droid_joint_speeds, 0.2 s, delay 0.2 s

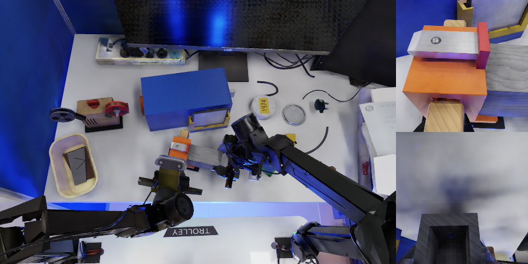R joints 33 83 48 -30 -20 141, 233 -82 60, 11 50 -86, -97 24 2, 46. L joints -74 90 31 12 -51 -40, 217 33 58, 85 -20 -49, -22 -98 2, 24. Camera 7 -2 856, 37 -3 -93, -2 -100 3

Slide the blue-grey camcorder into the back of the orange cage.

[0.10, 0.10, 0.09, 0.04, 0.04, 0.09, 0.98, 0.00, 0.00, 0.01, 0.00, 0.01, 0.01, 1.00]
